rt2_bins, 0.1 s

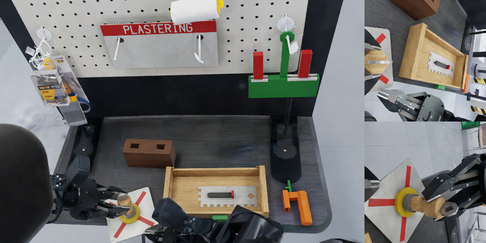R 368 8 11, 24 81 -53, 96 -28 0, 0. L 422 81 68, 21 -75 -62, -96 -28 1, 32. Camera 9 -202 883, 63 14 -76, 8 -99 -12

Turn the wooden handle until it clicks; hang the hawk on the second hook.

0 128 128 128 128 128 128 255 128 128 128 128 127 115 212
